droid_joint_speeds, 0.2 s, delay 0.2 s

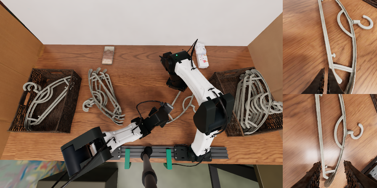R joints 21 117 103 -89 18 53, 338 -178 142, -9 -37 -93, -50 -79 36, 31. L joints -63 94 39 14 -8 -17, 223 -101 79, 50 -58 -64, -68 -72 12, 7. Camera 61 31 791, 36 1 -93, 1 -100 -1

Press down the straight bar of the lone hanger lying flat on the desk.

[0.03, -0.02, -0.02, 0.02, 0.02, 0.01, 0.64, -0.01, 0.00, 0.02, -0.04, -0.01, 0.00, 0.92]
